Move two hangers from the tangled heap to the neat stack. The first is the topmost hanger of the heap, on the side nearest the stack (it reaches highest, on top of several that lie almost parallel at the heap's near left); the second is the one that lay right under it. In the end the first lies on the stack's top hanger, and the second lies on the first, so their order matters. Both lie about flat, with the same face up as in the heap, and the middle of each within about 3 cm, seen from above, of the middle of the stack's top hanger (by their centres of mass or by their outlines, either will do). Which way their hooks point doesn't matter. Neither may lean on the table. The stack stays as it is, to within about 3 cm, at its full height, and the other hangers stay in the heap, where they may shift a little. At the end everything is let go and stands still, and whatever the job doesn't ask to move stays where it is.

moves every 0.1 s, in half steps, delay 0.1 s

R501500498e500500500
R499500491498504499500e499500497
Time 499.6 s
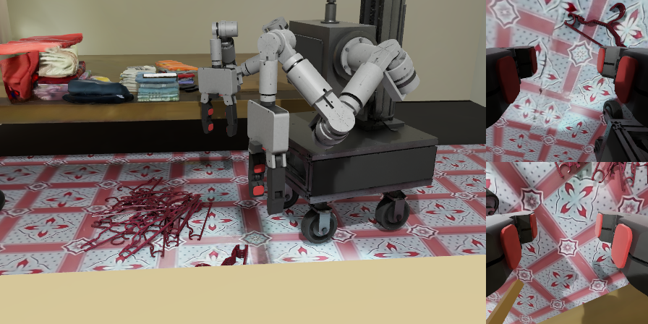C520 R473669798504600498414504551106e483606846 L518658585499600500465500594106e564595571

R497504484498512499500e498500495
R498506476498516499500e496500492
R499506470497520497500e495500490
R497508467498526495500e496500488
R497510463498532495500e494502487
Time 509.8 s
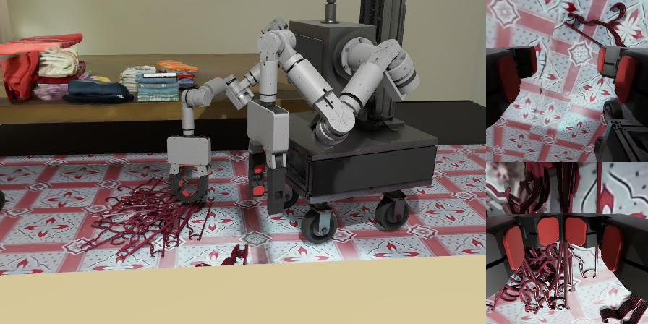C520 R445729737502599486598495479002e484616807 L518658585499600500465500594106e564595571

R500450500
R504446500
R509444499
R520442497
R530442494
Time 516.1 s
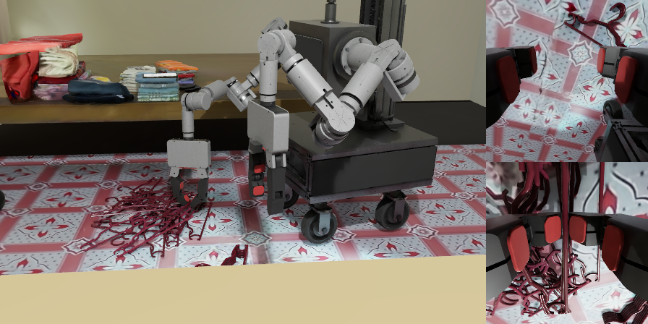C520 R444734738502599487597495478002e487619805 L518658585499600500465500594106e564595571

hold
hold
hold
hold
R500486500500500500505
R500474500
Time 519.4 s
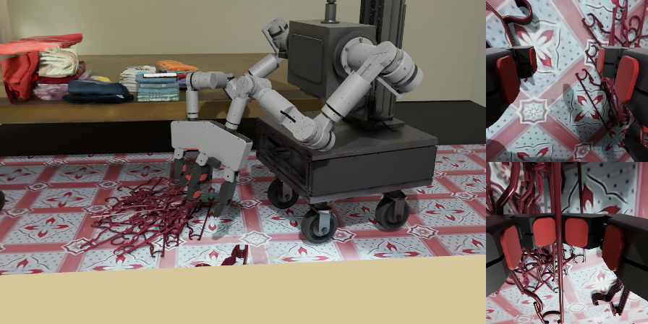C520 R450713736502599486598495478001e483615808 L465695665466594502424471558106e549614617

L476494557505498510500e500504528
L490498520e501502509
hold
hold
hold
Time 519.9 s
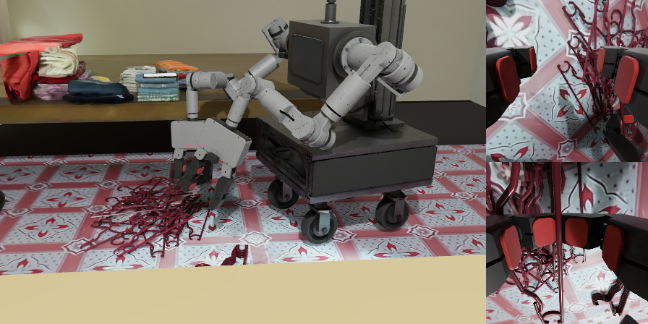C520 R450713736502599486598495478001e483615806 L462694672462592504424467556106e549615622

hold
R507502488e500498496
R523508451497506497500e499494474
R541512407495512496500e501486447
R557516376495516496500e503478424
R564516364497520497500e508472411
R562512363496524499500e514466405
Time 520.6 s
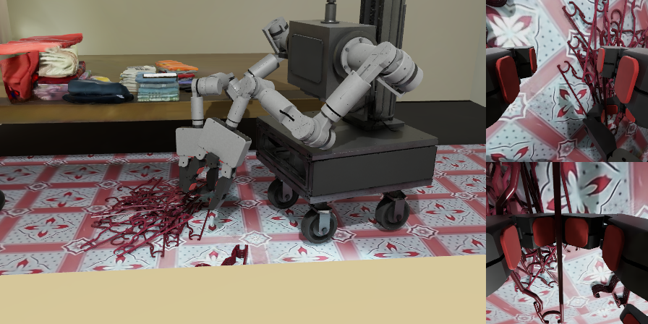C520 R460717713503599484594492466001e484611794 L462694672462592504424467556106e549615622

R557508372496524500500e518466413
R544506393495522502500e522468425
R529502417495516502500e520474441
R517498449497510501500e514484463
R508498478e506494485
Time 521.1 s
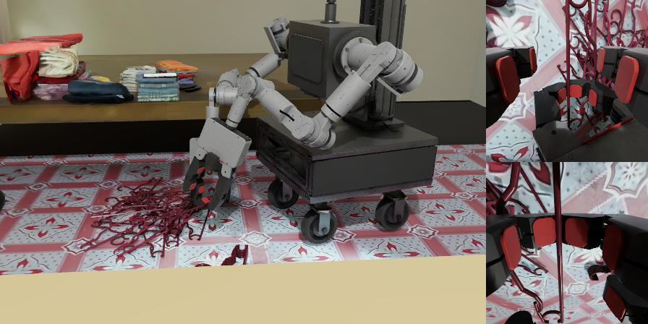C520 R471718687499598480586491450001e488604777 L462694672462592504424467556106e549615622

R502498494
hold
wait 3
R503490503
R504480506
R502478507
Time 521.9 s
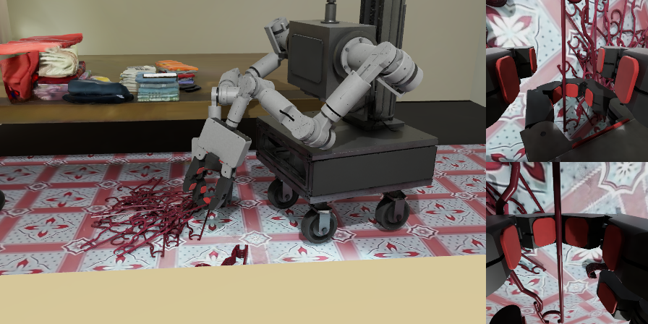C520 R472716687498598480586491450001e488603776 L462694672462592504424467556106e549615622

R502478507
R502480505
R504482501
R506484500e504508500
R506484500e507510498
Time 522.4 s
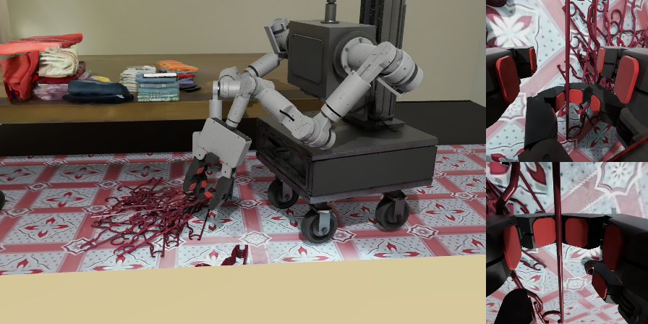C520 R472710688498598480586492450001e486602777 L462694672462592504424467556106e549615622

R504490500
hold
hold
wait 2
R502498501 L500500500500500500495
R504496500 L500500500500500500495
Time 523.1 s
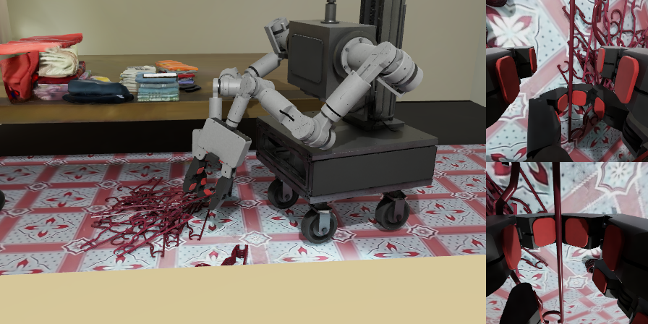C520 R472709689498598480586492450001e487603777 L462694672462592504424467556095e549615623

R505494498 L500500500500500500489
R504494500 L500500500500500500489e510514519
R504494500 L500500500500500500489e511516521
R503494499 L501500503500498500489
R503496499e508508496 L500500500500498500496
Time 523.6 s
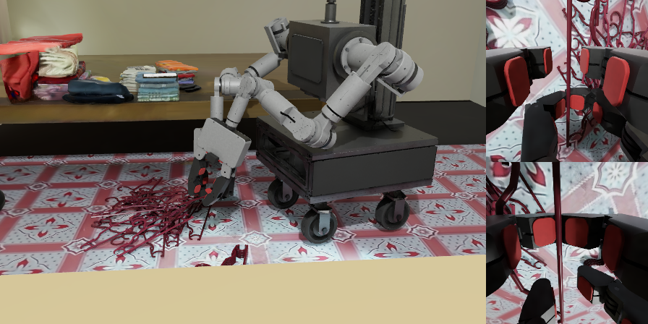C520 R473708688498598480586492450001e487603777 L462694672462592503424467556078e550616624

R503496499e510510497 L501500498500500500489
R503496499 L500500500500500500508
R503496499 L500502500500500500489
R503496499 L499498502500500500510
R502496501 Le506508513
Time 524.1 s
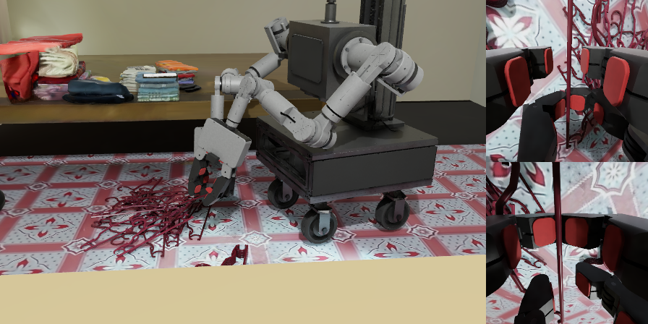C520 R474707688498598480586492450001e488604777 L462694672462592503424467556058e551617625

R504496500 Le507508511
R503496499
R503496499 L501500498500500500507
R503496499 L500500500500500500505
hold
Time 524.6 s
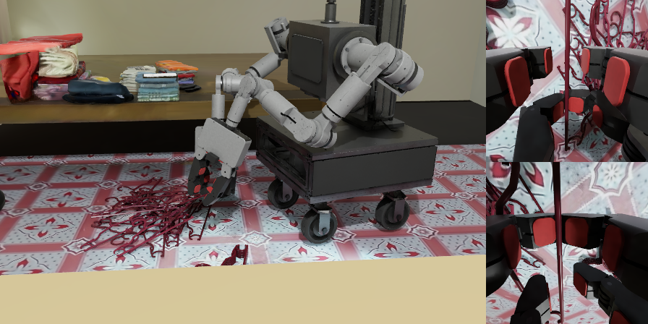C520 R475706688498598480586492450001e488604777 L462694672462592503424467556055e551617626

L500500500500500500489
L500500500500500500489
L500500500500500500489
L500500500500500500489
L500500500500500500492
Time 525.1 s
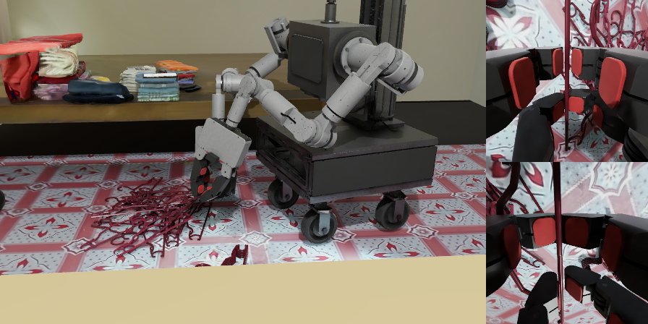C520 R475706688498598480586492450001e488604777 L462694672462592503424467556026e551618626

L500500500500500500489
L500500500500500500496
L500500500500500500495
hold
hold
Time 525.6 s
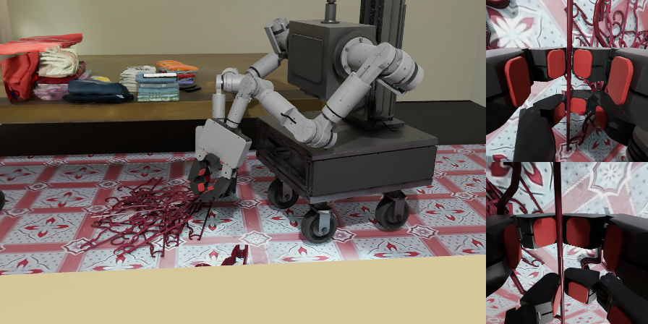C520 R475706687498598480586491450000e488604776 L463695671463593502424468556002e551618626

hold
L500500500500500500505
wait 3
R500498500500500500540
R500496500500500500540
R499492504500498500529
R496488505
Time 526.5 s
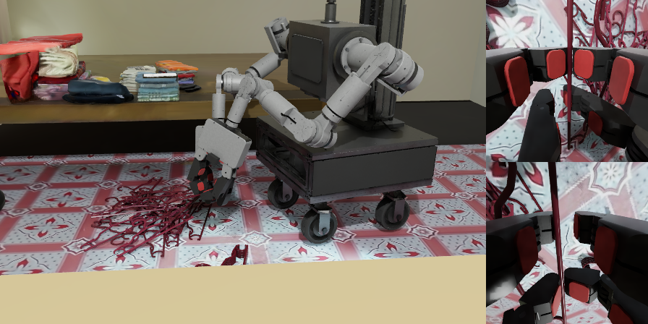C520 R475705688498598480586492450042e488603777 L463695671463593503424468556002e551618626

R495486507
R493486506500500500510
R493486506500500500507
R495486507
R498458510e497498503
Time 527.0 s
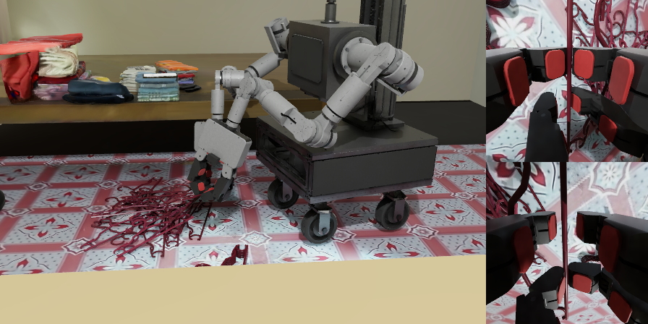C520 R474701689498598480586492450030e486602778 L463695671463593503424468556002e551618626

R501430515500500500511e492490504
R500424517499500502508
R500424517
R503446520500498500540
R504470529502498501540
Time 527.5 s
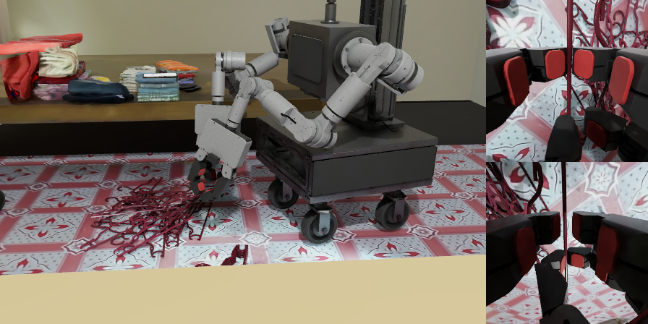C520 R474683693498598479586491450073e483599779 L463695671463593503424468556002e551618626

R505480532500500500536e500516513
R503480531500500500540e503520514
R501488520500500500508
R500496504
hold
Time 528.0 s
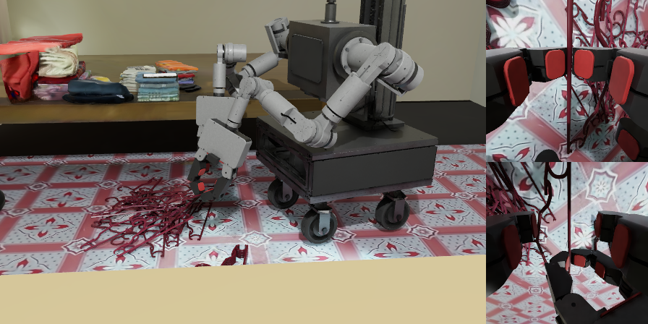C520 R475680699498598480586492450106e482601782 L463695671463593503424468556002e552619625

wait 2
L507514488503496497500e507508488
L529548451510488491500e526528460
L557586404514480486500e553550426
L583608358515472482500e583560399
L601608328517466483500e606556384
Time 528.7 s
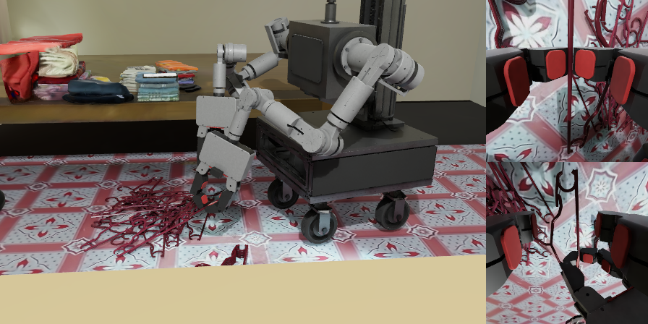C520 R475680699498598480586492450106e482601782 L472709653470595507414469542002e563625612

L607590312513464488500e620542380
L607566307507466492500e623524388
L594538324502470494500e610504405
L573518363499478497500e584492429
L544506416498488499500e554492458
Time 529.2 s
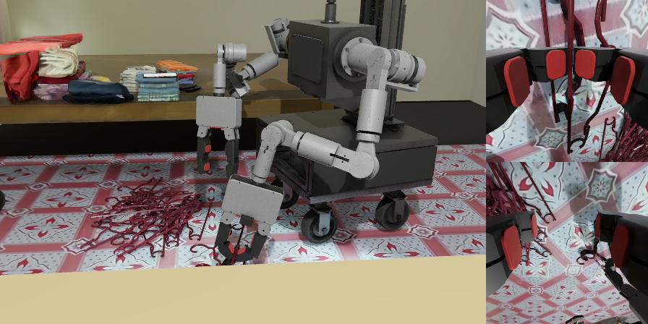C520 R475680699498598480586492450106e482601782 L498724606474597504404474513002e588632588

L518502468e521496484
L504500495
hold
hold
hold
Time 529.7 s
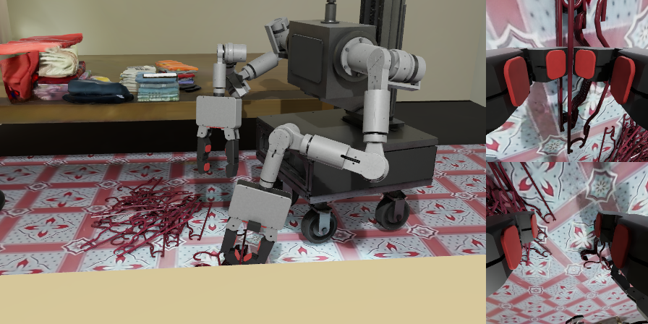C520 R475680699498598480586492450106e482601782 L500724602474597504404474512002e593631584

L501512503500502500490
L502524505
L503518503
L504518501
L505526504
L503518503
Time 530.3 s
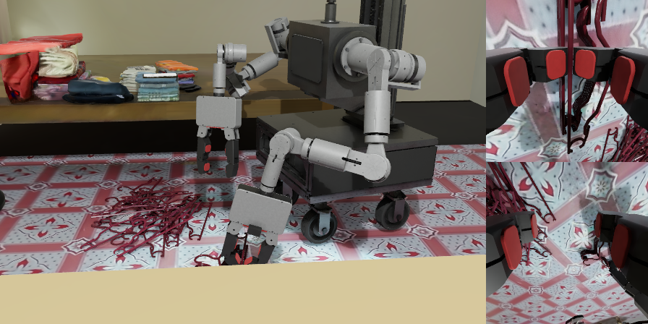C520 R475680699498598480586492450106e482601782 L500730604474596504404474512002e595632584

L502512501
L500516500500502500498
L500518500
L500516500
L500508500500500500534
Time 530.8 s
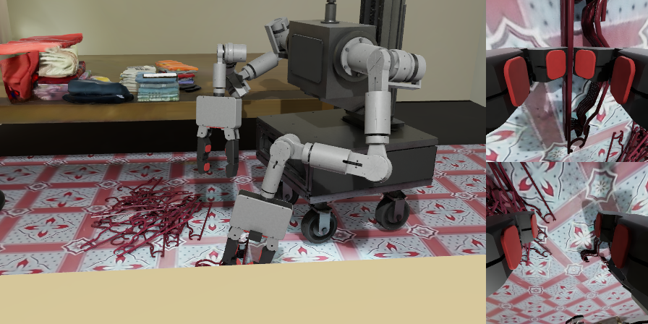C520 R475680699498598480586492450106e482601782 L501734604474597505404474513002e596633585

L500500500500500500534
L500498500500500500526
hold
hold
L500500500500500500507
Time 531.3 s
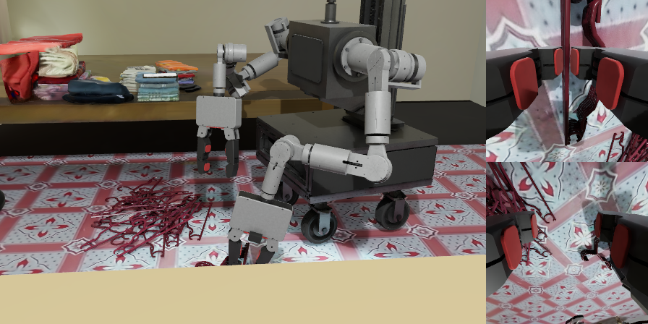C520 R475680699498598480586492450106e482601782 L501734604474597505404474513031e596633585

L502494501500500500507
L504488500
L507472498
L512458496500500500508
L508446496500500500507
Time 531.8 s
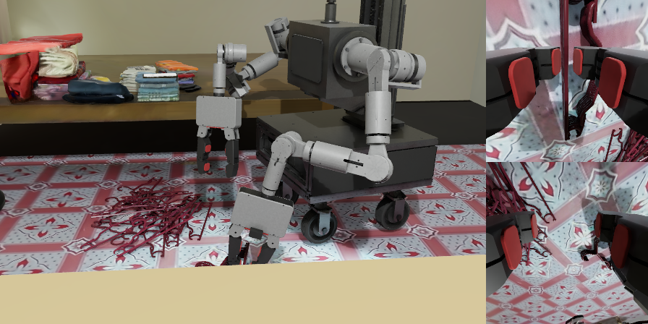C520 R475680699498598480586492450106e482601782 L502728604474596505405474514041e596632584

L503438499
L500442500500500500540
L501450498500500500540
L501452498500500500539
L500452500500500500540
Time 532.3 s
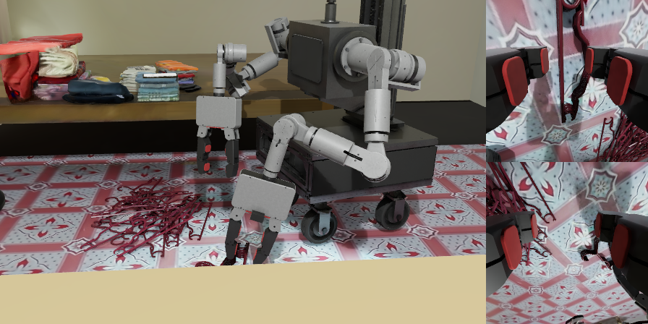C520 R475680699498598480586492450106e482601782 L502714604474596505405473514098e593629581

L500472500500500500509
L500494500
hold
hold
hold
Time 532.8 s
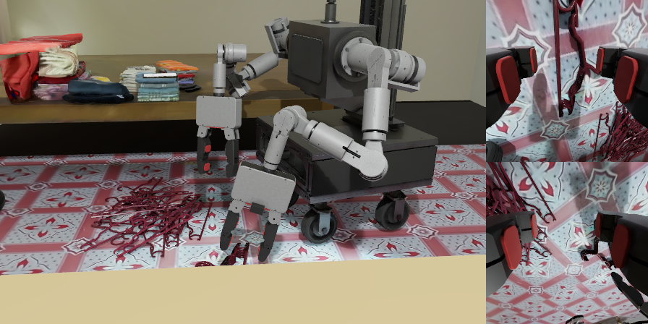C520 R475680699498598480586492450106e482601784 L502710604473596505405473514106e592628580

R491508507502498501500e498500506
R470532523502492501500e491504524
R445560545503488503500e484512549
R425584570507484505500e481514568
R414598594507482505500e481514580
R414604611509480505500e483516590
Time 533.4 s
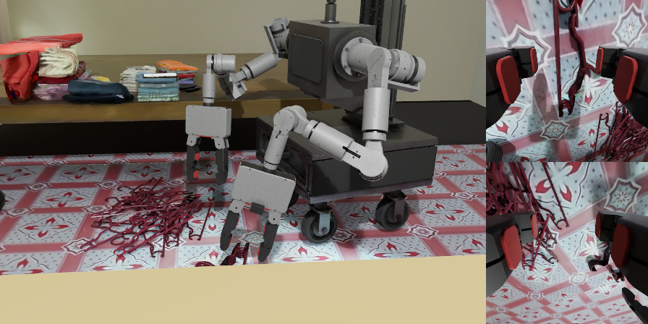C520 R460696713497598483592496461106e479603796 L502710604473596505405473514106e592628580

R418604621509480505500e489512586
R431590615507484505500e493510581
R450570599507488503500e498506563
R470542563506492502500e499502536
R489516524e501500515
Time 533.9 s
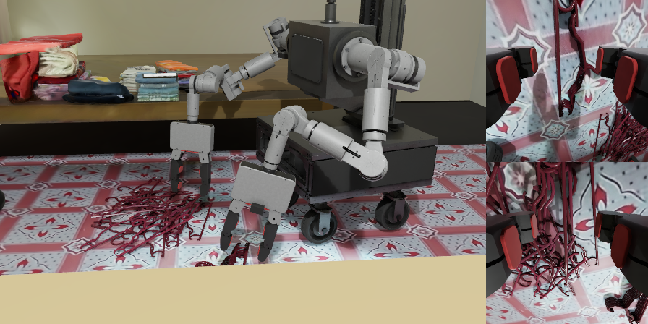C520 R443717741495599490596502474106e476606813 L502710604473596505405473514106e592628580

R499502504
hold
hold
hold
R501506498
R503510497
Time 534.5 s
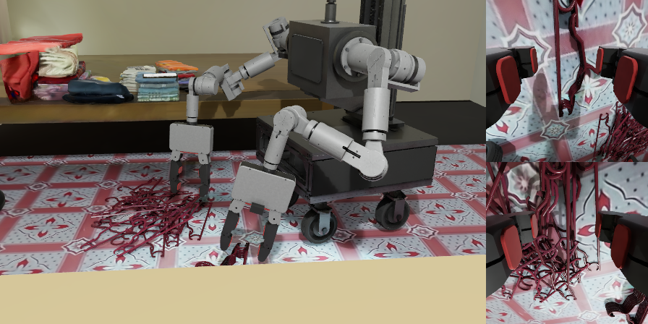C520 R443718741495599490597502474106e477606814 L502710604473596505405473514106e592628580

R503510497
R503510497
R501508496e513520494
R501508498e515522495
R503506499
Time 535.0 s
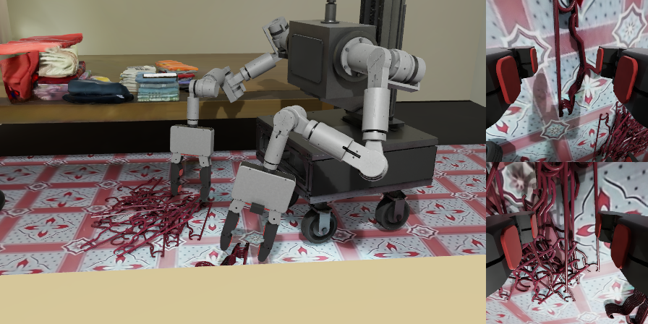C520 R444720740495599490597502474106e478608813 L502710604473596505405473514106e592628580

R503506499
R501506498
R500504500
R500504500
R500504500e510514495
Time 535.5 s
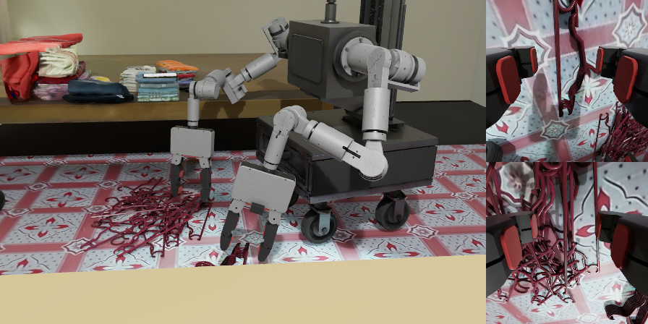C520 R444722740495599490597502474106e479610813 L502710604473596505405473514106e592628580

R498504499e510516495
R501506498
R501506498
R500504500
R500504500
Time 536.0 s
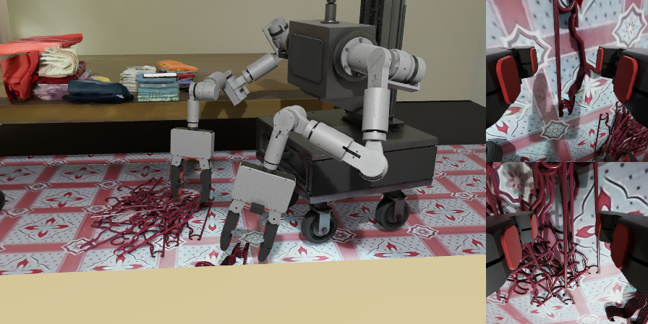C520 R444723740495599490597502474106e480612812 L502710604473596505405473514106e592628580

R500506500
R500506500
hold
hold
Re507508498
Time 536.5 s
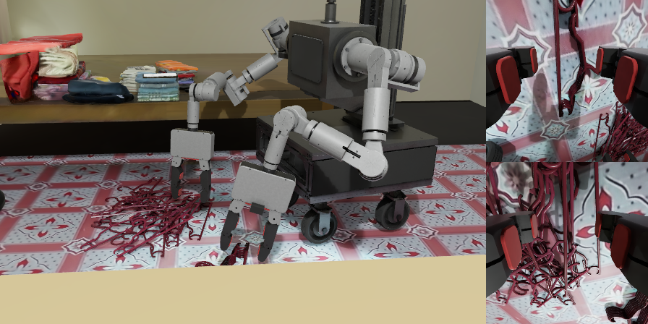C520 R444724740495599490597502474106e481612812 L502710604473596505405473514106e592628580

Re507508498
hold
hold
hold
R498502499500502500495
R498506499500502500495
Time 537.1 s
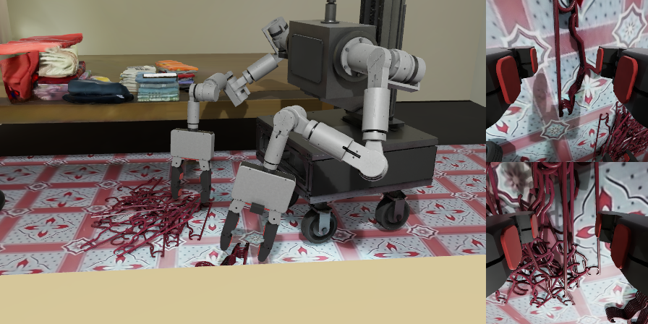C520 R444724740495599490597502474098e481613811 L502710604473596505405473514106e592628580

R497508501500500500489
R497508501500500500489
R498508499500502500489
R498508499500502500489
R498514499498500499489
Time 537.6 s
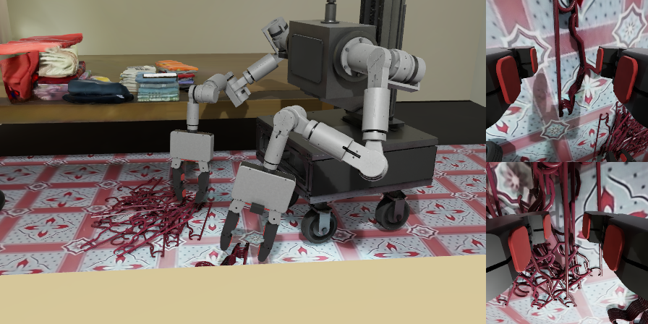C520 R444726740495599490596502473074e482614811 L502710604473596505405473514106e592628580

R498520499500500500489
R499524497
R498524495500500500489
R500522496498500499495
R501520498500500500505
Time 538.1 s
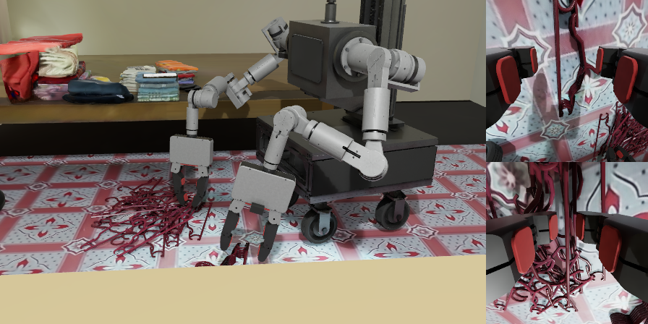C520 R443732739495599489596502473057e483615809 L502710604473596505405473514106e592628580

R500518500500500500493
R499514497
R499508497500500500489
R501502498500500500489
R500500500500500500491
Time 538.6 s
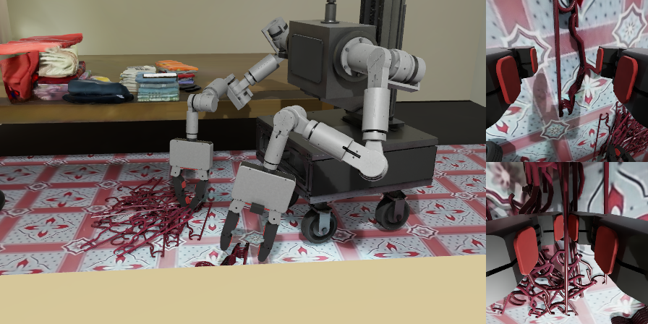C520 R443735739495599489596502473019e484616808 L502710604473596505405473514106e592628580

R500500500500500500493
R500500500500500500496
hold
hold
R500488500500500500505
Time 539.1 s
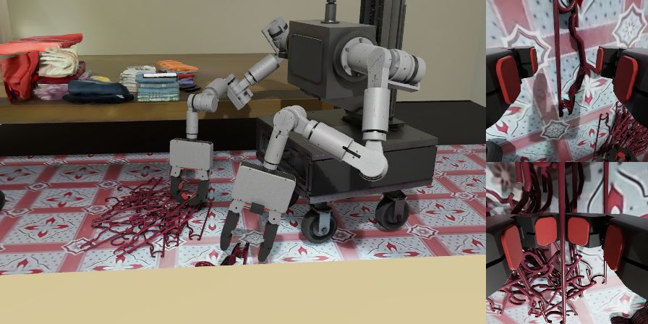C520 R443735739495599489596502474002e483615809 L502710604473596505405473514106e592628580

R500474500
R499460502
R499450502
R504446500e495494502
R510444497e496496500
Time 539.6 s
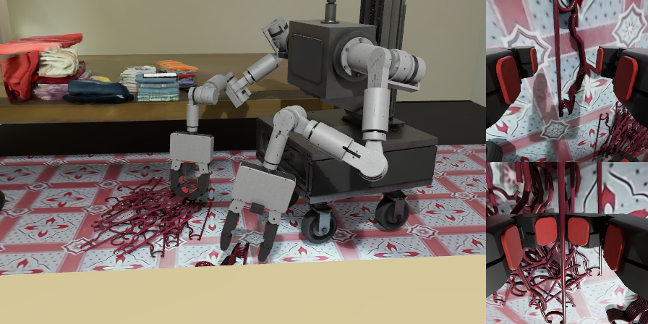C520 R444724738496599489597501474002e482613810 L502710604473596505405473514106e592628580

R518442496
R528442493
R517468496
R504494500
R500500500
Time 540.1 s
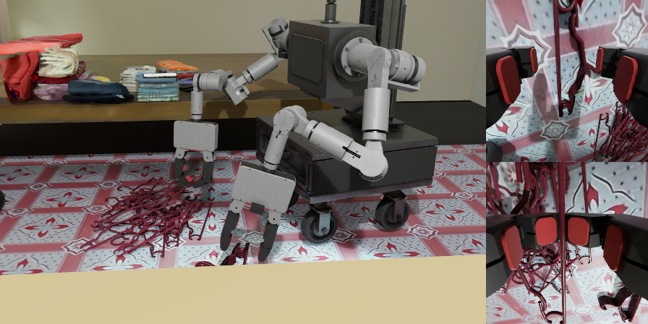C520 R448713736496599489597501475002e481612810 L502710604473596505405473514106e590628581

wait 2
L492502516501502498500e486502508
L467508560503508499500e456506531
L437510615502516501500e427508558
L412502659501524503500e398500584
L396482685495530507500e380484603
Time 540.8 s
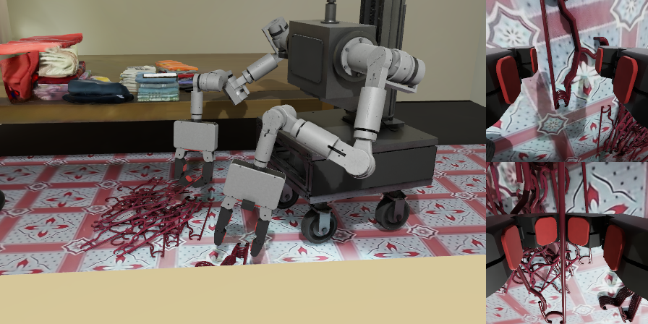C520 R448713736496599489597502474002e481612810 L491712626476597509406474523106e577627592

L387456693489534513500e377464616
L390434679483534517500e389448619
L401422657482532519500e407440610
L420426617485526518500e435446587
L452448570489516513500e464464555
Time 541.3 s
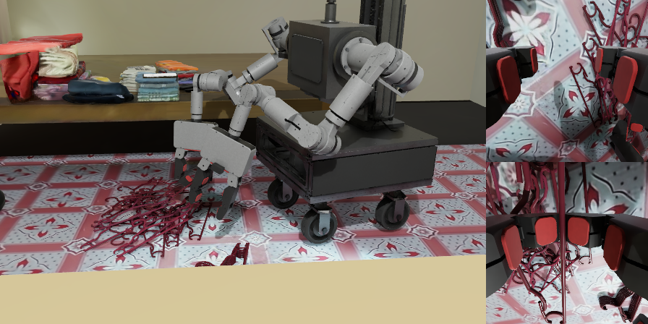C520 R448713736496599489597502474002e481612810 L465697670464593505422467553106e553619617

L482478525496506505500e486486520
L497496503
hold
hold
hold
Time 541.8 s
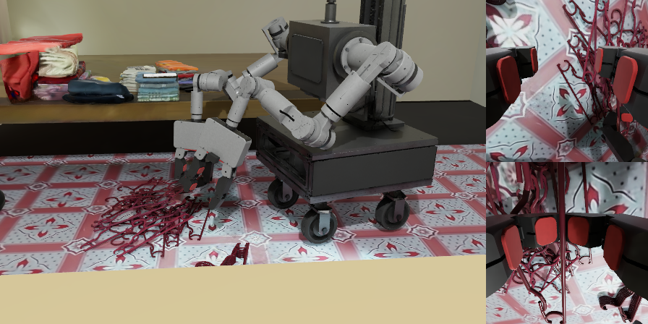C520 R448713736496599489597502474002e481612808 L463694673462593504424467556106e549615623

hold
R507502486501502498500e500498487
R526510448499508497500e501494458
R549516403497514497500e506488427
R567516371497518497500e512480400
R572512358496522499500e522472384
R569504361496522500500e530468385
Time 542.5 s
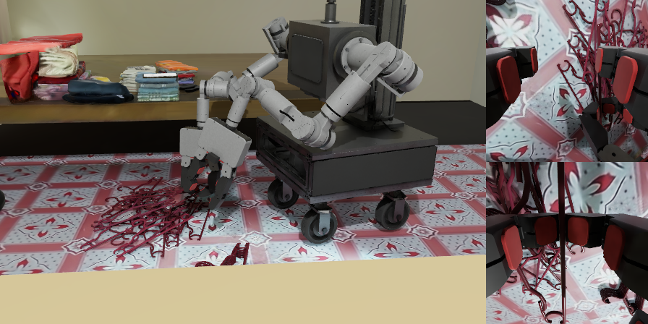C520 R460717712496599488591499459002e483608792 L463694673462593504424467556106e549615623

R559498377497520503500e535468396
R545492404496516505500e533472418
R526494441497510503500e521482455
R511498476e510492480
hold
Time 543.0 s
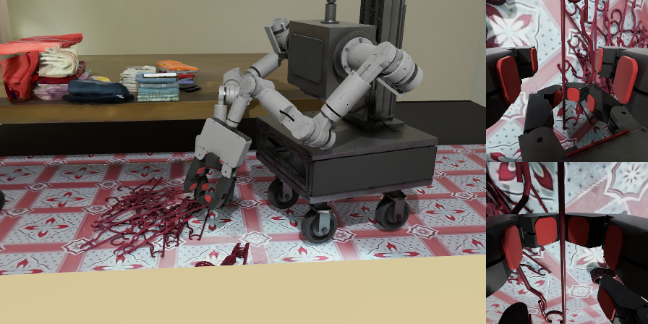C520 R471716690492599486586499449002e489603773 L463694673462593504424467556106e549615623

hold
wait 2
R504488500
R508478501
R508476501
R509476499
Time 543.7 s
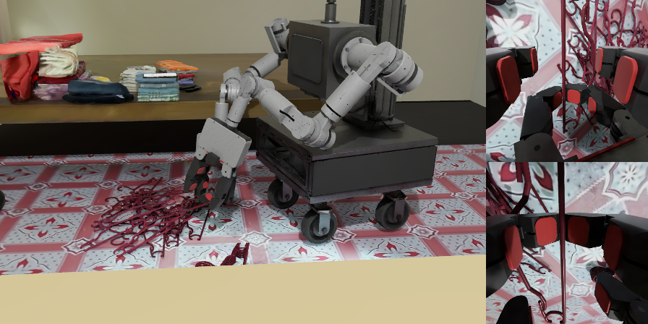C520 R472713691492599486586500449002e489602773 L463694673462593504424467556106e549615623

R507476498
R506478500e507504494
R506480500e509506493
R508482501
R505490498
